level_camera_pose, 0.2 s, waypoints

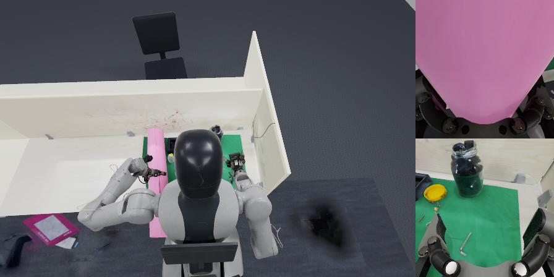R 167 1240 561, -21 22 95, 97 -4 22, 120. L -336 1337 439, 32 95 5, 93 -33 16, 121. Camera 1397, 0 88 48, 100 0 0
R542810390479522595597496522120 L416834360532595505593467516121

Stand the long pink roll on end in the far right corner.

R545812386478523595597497523121 L416835360532595505593467515080
